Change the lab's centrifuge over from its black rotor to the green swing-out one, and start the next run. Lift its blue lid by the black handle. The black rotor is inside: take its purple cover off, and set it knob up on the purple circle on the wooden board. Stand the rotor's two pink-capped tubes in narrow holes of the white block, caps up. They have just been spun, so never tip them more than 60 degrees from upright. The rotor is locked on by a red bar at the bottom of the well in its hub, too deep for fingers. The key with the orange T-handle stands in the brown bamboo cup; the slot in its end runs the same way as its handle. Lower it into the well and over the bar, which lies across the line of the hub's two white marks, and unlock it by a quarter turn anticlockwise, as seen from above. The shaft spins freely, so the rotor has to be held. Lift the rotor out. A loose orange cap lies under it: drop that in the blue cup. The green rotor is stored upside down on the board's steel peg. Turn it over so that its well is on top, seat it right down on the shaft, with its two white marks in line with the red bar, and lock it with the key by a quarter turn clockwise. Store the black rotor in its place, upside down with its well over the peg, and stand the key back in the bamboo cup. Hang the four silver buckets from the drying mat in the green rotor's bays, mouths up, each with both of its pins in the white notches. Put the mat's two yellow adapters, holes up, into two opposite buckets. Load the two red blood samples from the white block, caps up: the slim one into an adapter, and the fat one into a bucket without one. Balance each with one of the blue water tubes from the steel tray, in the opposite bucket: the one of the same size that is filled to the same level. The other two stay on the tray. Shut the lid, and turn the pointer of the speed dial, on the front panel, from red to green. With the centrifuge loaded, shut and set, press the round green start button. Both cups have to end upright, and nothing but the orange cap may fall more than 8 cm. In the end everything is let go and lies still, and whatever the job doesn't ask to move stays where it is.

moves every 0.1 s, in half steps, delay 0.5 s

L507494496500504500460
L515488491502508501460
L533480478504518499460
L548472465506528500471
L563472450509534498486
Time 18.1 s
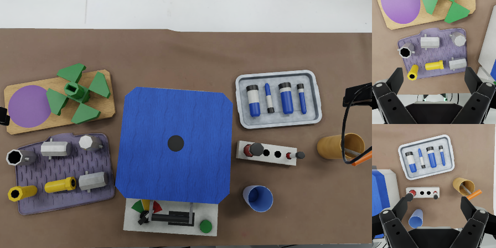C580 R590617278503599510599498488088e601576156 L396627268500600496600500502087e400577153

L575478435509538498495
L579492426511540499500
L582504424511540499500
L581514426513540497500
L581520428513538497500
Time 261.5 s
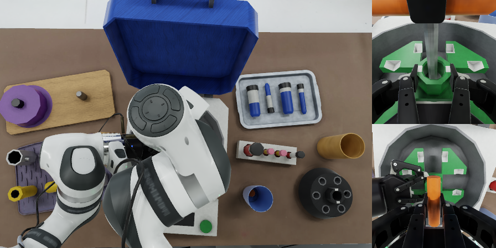C580 R494660262503600499599497511020e557593164 L496681262588547511512500401045e408581164

R502516492
R502516492
R502516492
R502516492
R503516490
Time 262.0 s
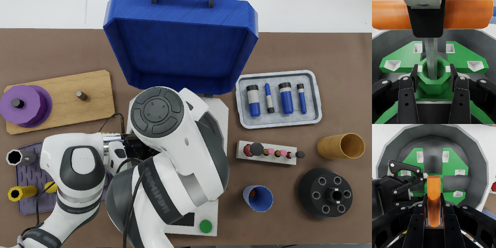C580 R494662262503600499599497510020e557593163 L496681262588547511512500401045e408581164

R503516490
R503516490
R502516492
R502516492
R504516493
R504516493499512498490
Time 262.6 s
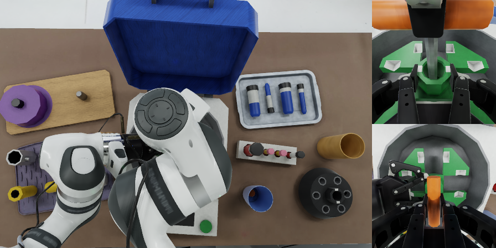C580 R493662262501600500599499510020e558592163 L496681262588547511512500401045e408581164

R504516493499530498490
R504516493499546498490
R504516493498554499490
R502516492498558499490
R502516492498558499490
R502516492498560499490
R500516494496560499490
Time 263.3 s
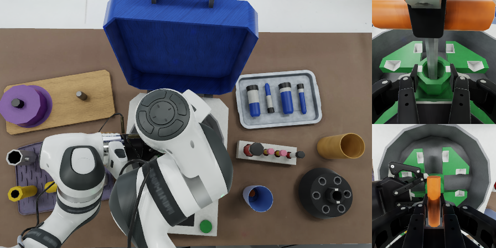C580 R493662262501600500600499497020e558592162 L496681262588547511512500401045e408581164

R500516494496560501490
R500516494496560499490
R499516496496562499490
R499516496497562497490
R499516496497560497490
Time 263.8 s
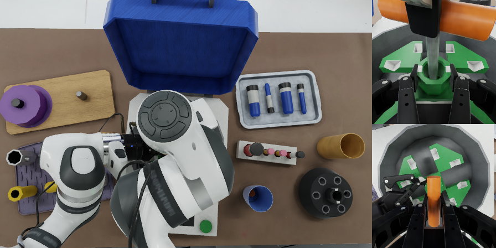C580 R494662262501600500593499463020e558592161 L496681262588547511512500401045e408581164

R497516495497560497490
R497516495497560497490
R497516495497560497490
R497516495497560497490
R497516495497560497490
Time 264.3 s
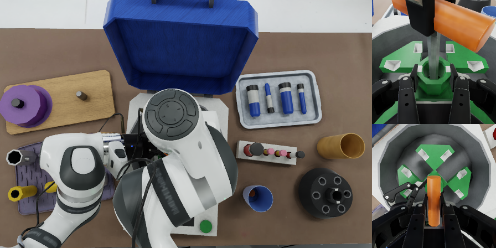C580 R494662262499600499573500432020e558592161 L496681262588547511512500401045e408581164

R497516495497560495490
R497516495497560495490
R497516495497560495490
R497516495497560497490
R497516495497560497490
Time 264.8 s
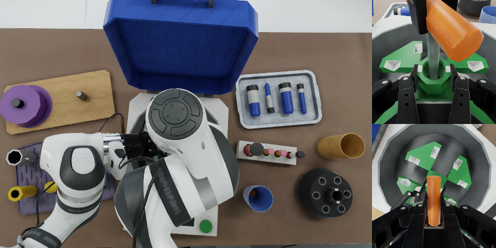C580 R494662262498600499544500410020e557592160 L496681262588547511512500401045e408581164

R497516495497560497490
R497516495499560496490
R495516495499560496490
R495516495499560496490
R495516495499562498490
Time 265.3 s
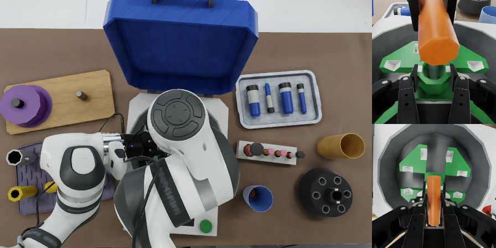C580 R494662262498600499513499401020e556592159 L496681262588547511512500401045e408581164

R500500500500500500490
R500500500500500500490
hold
hold
hold
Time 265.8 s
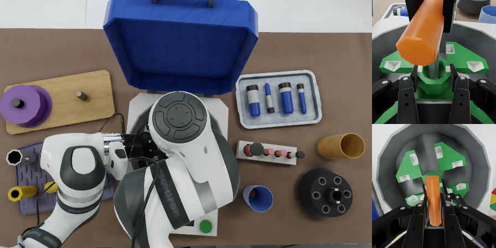C580 R494662261497600499480499402022e555593157 L496681262588547510512501401045e408581164

L498500499498498499523
L498500499498498499523
L498500499498498499523
L498500499500498500517
L498500499500500500505
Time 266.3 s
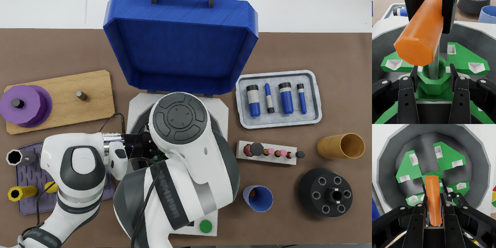C580 R494662261497600499480499402021e555593157 L496681262588547510512501401045e408581164

hold
hold
hold
hold
hold
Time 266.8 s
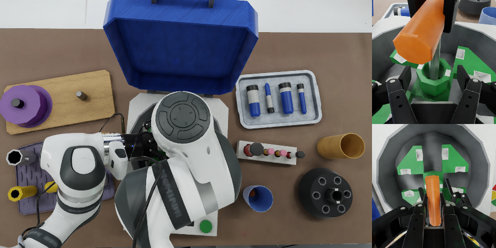C580 R494661261496600499479498402021e555593157 L496681262588547511513499401068e408581164

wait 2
R500500500501488498490 L492496498
R499500502500476500490 L485492496
R501500502500464500490 L467482493
R501500502500460500490 L451472489
R501494502498470499490 L432460484
R500488500498480499490 L417452478
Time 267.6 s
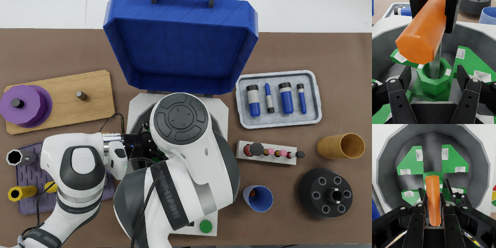C580 R494662261497600499481499402021e554593156 L496681262588547511513499401068e408581164

R500466500498488499490 L410448472
R500444500501492498490 L411448470498502506500
R501416502501492498490 L419454468491498510500
R505398503502492499490 L430460469486496513500
R509400506502494499490 L446466471486496513500
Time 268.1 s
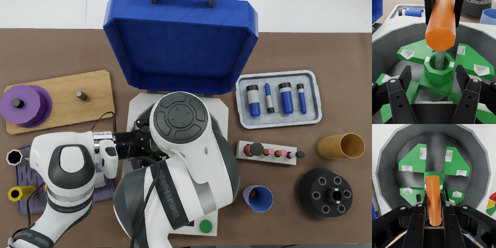C580 R494662261497600499497498400021e554593157 L488677263588545512514500401068e407580161

R521398508502490499490 L450468470481494516500
R533398507502484499490 L448470470475490518500
R535412507502484499490 L453476473476490519500
R558420507503476497490 L447470474472486521500
R575428507503470497490 L442468470469482525500
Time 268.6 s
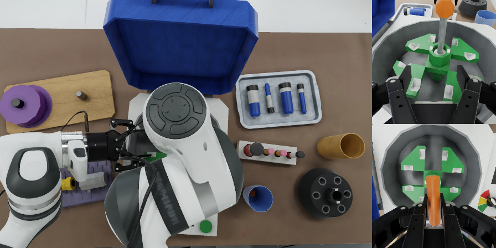C580 R494651261498600497501497400021e555593159 L474669262587548512516496401068e405577151

R589438507503464497490 L436464469466478528500
R598446503502462499490 L432460468466474528500
R603456500500462500490 L431456470466472528500
R607468495498460499490 L431458470465470530500
R606480489496460499490 L431458472467470531500
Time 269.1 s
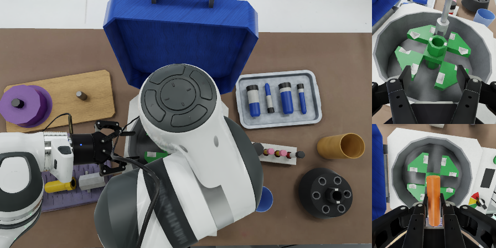C580 R499639261502600498511498401021e558592161 L466665259580559511526482405068e405576143

R603486486496460499490 L432458474467468531500
R601490485498458501490 L434458474469468531500
R598494489498458501490 L434460474471466532500
R596498490497456503490 L434460474473464532500
R593502491497456503490 L432462474474464535500
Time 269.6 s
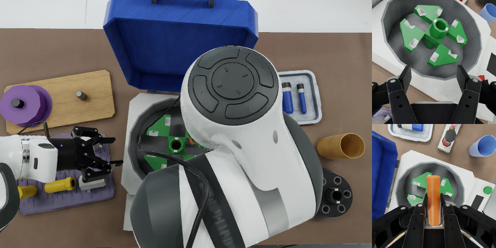C580 R519631263509600500534497406021e567586160 L453658254566575508548466419068e407576133

R591504493497456503490 L432462474476462535500
R586506494497456505490 L430462473476462535500
R584508493497454505490 L430462473478460536500
R584508495496454507490 L429462473480460536500
R580510496496454507490 L428464475483458535500
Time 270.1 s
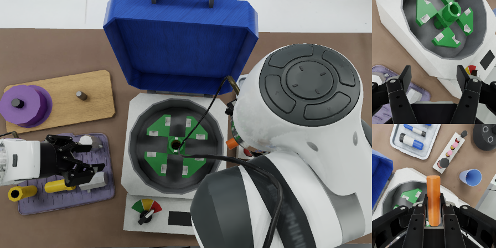C580 R537629263515599500551492414020e578581158 L443653250553585506568462437068e409577127

R576510495496454507490 L427464472485458535500
R578510494497454505490 L425468472486456536500
R580508494497452505490 L425472472488456538500
R582508495497454503490 L425480472490456539500
R584506495499454504490 L427488472490456539500
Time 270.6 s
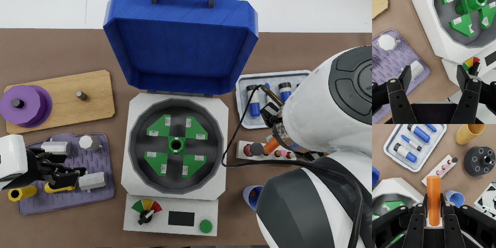C580 R558630263520598499569485429020e597577158 L430647244533594503589470465068e413578123

R586506496499454504490 L429506471492456537500
R584508495499454504490 L431520472494458538500
R584508495499454504490 L448518478497470528500
R583510497499454502490 L463512484499482520500
R583510497499454502490 L475502491502490515500
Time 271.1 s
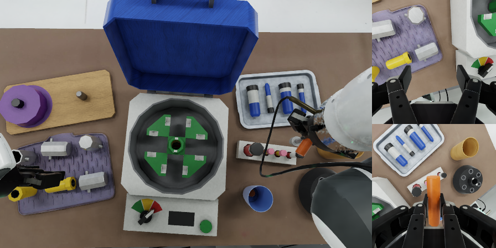C580 R575631263524597499583479448020e613577159 L418645240514599501599486493068e417579120

R583512497499454502490 L478496496503496513500
R582514497499454502490 L482492497505496512500
R581514499499454502490 L484492498505498512500
R581518499499454502490 L488494499504498509500
R579520500500454500490 L492496500504500507500
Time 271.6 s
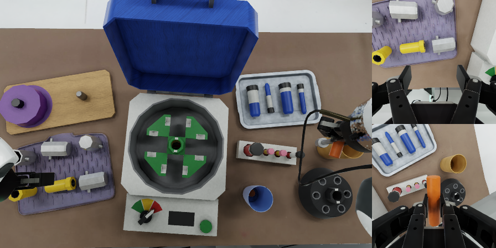C580 R593634263528596498591473470020e625579158 L413648237505600498600495507068e420580119

R552514499503466503490 L494500500
R544516499505468503490 L497502503
R537516501505468503490
R536516503506468502490
R523512506507474504490
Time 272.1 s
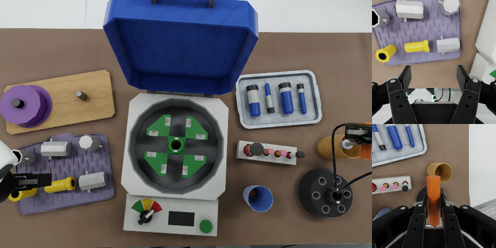C580 R609637262532595498594468491020e633581156 L411647236500600499600500508068e421581118

R516512508509476504490
R512514509511478505490
R512514511511478505490
R509514513511480507490
R507514514511480507490
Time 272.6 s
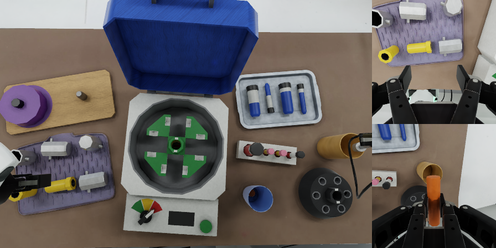C580 R618642261534594497594466504020e640584154 L411647236499600500600501509068e422581117

R507512514513482507490
R506514516513482507490
R506512516513482507490
R502508515513482507490
R496504515513484507490
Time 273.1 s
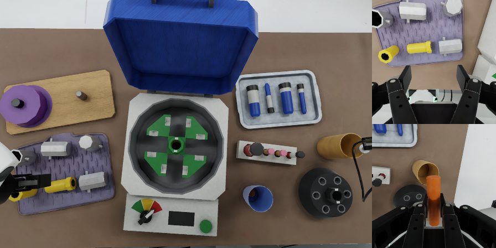C580 R622644261535593497593465510020e642585153 L411647236499600500600501509068e422581117

R494500515513486507490
R492498516513486507490
R492498516513488507490
R492498516513488507490
R493498511513490507490
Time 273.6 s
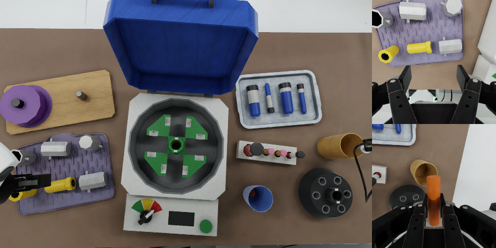C580 R624646261536593497593465513020e643585153 L411647236499600500600501509068e422581117

R495498505508492508490
R498498499506496508490
R501498498504498507490
hold
hold
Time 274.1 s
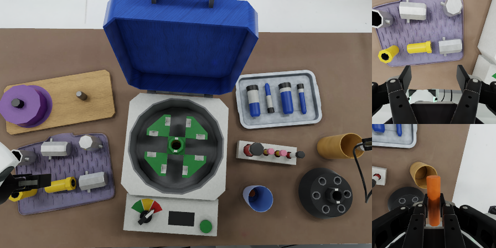C580 R623647262536593501592464515020e645586152 L411647236499600500600501509068e422581117

hold
hold
hold
hold
hold
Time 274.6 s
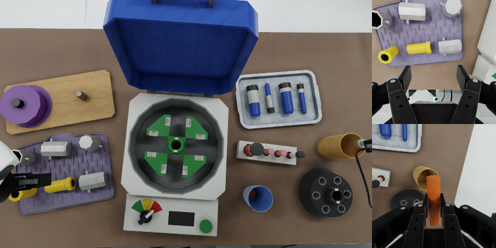C580 R623646262531595506593468517020e649589151 L411647237500600500600500508068e421581118

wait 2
R503520503
R503538503
R503558503
R504570501
R504574501497504497490
R504572501
R503570503
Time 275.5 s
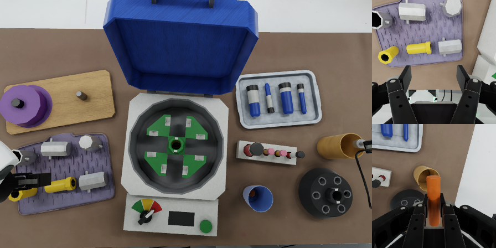C580 R622648262532595506593468517021e650589151 L411647237500600500600500508068e421581118

R503568505
R501548504
R501544504
R501540504499502496490
R500540506
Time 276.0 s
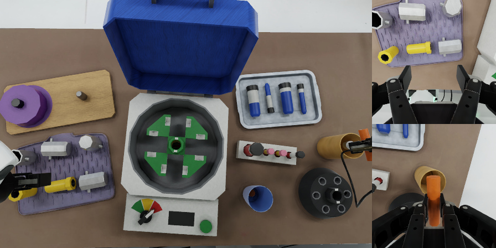C580 R622660262532595505593468517021e651590151 L411647237500600500600500508068e421581118

R501532504
R501528504
R503524505
R502522507
R504524507
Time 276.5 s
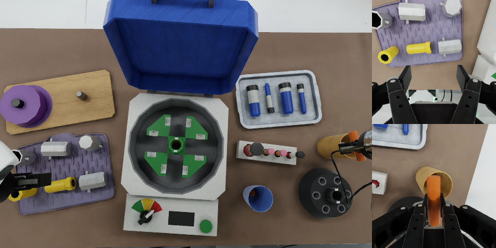C580 R622669262532595505593467517021e651590152 L411647237500600500600500508068e421581118

R504524507
R505524505
R503520505
R503514505
R503508505
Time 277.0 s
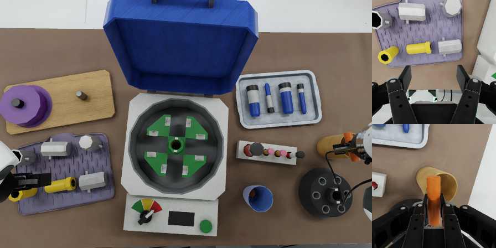C580 R622673262533594504593467517021e651590153 L411647237500600500600500508068e421581118

R504504507
R504504507
R504502507
R503500505
R503496505
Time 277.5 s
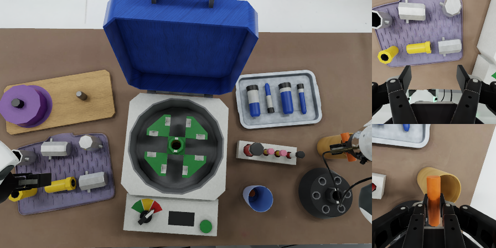C580 R622676262533594504593467517021e651590153 L411647237500600500600500508068e421581118

R503494505
R503496505
R501496502
hold
hold
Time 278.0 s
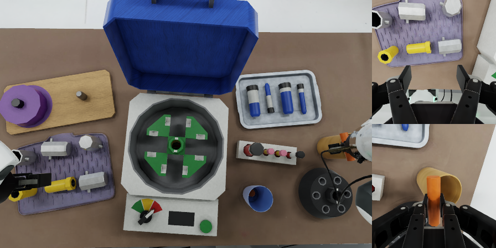C580 R622677262534594504593466516021e650590154 L411647237500600500600500508068e421581118

hold
R497500497
R497500497
R497500497
hold
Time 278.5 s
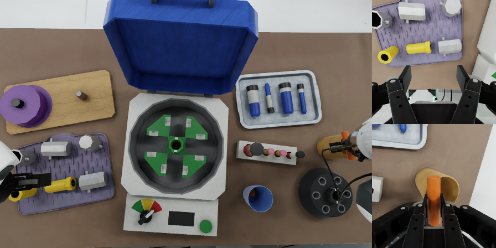C580 R623676263534594504593465515021e650590154 L411647237500600500600500508068e421581118

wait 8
R499500496499500502525
R499500498499500502525
R499500498500498500525
R501500498500498500516
hold
hold
hold
hold
hold
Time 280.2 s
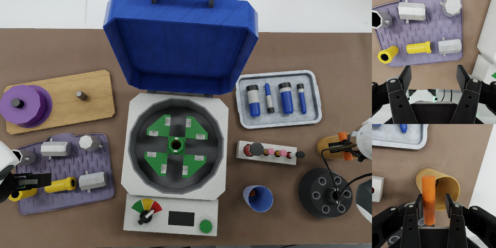C580 R622676263534594504593466516045e649589154 L411647237500600500600500508068e421581118

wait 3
R499492498
R497482497
R493456494499500502529
R491434494499500502529
R490412489499502504528
R494398484499502504516
R496412484
R498430485
R496462491
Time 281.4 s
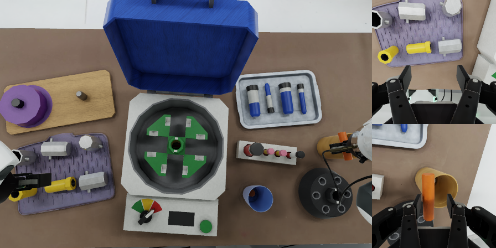C580 R622670262536593504592464517065e649589152 L411647237500600500600500508068e421581118

R495484495
R494498498
R494502500
R494502500
R496500501
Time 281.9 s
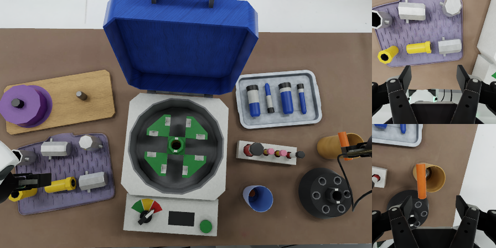C580 R622656259536593504592464516074e648588149 L411647237500600500600500508068e421581118

R495500503
R497500503
hold
hold
hold
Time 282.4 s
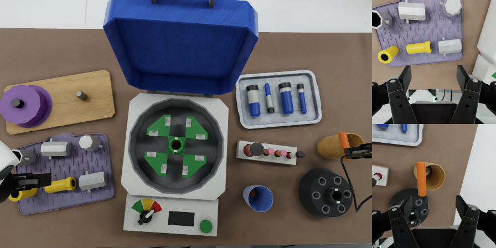C580 R621656259534594504593466516074e649588149 L411647237500600500600500508068e421581118

R499504496e499498498
R499510479495500503500e489490480
R500522454490500508500e475480460
R504540429485502510500e457468437
R508560407480504513500e430456420
R510584397478508515500e404444417
R511608395474514514500e378438429
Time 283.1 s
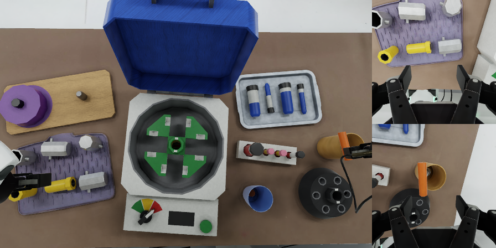C580 R620656258533594503593467516074e649588147 L411647237500600500600500508068e421581117

R512626400470518511500e363438454
R512636408470520511500e361442480
R513636421472522511500e371450503
R515622436477522508500e390460519
R518598455482518504500e415470525
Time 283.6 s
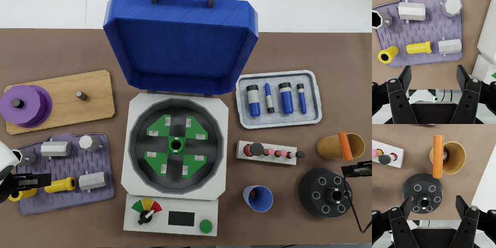C580 R618662242515598491598487518074e644585138 L411647237500600500600500508068e421581117

R517570474488512499500e441480528
R516550486491508496500
R512540493493504496500
R514536495495504497500
R514536495495504495500
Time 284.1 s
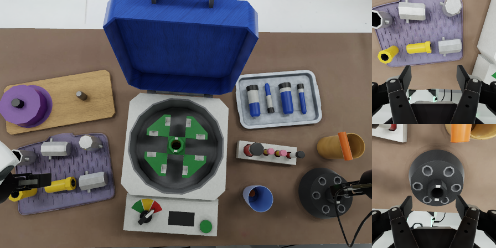C580 R617680227500597476600501508074e629578130 L411647237500600500600500508068e421581117

R516536496495504495500
R514534495495504495500
R511526497495502497500
R506516500
R502506501
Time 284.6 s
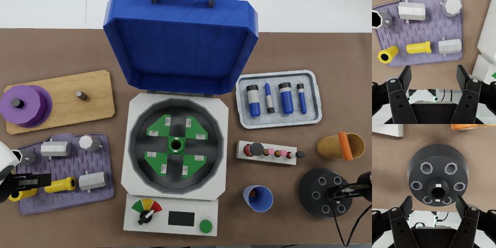C580 R617681227500597475600502507074e626577131 L411647237500600500600500508068e421581117

hold
R498492501
R499490502
R499490502
R499490502
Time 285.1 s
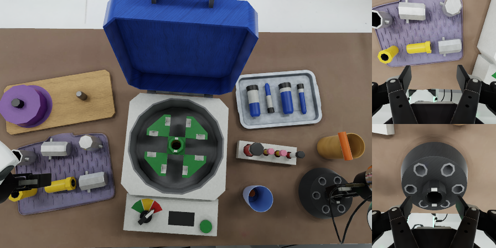C580 R619686226501596472600500505074e623576134 L411647237500600500600500508068e421581117

R498492499
R499494498
R497496495
R497496495
R497496495
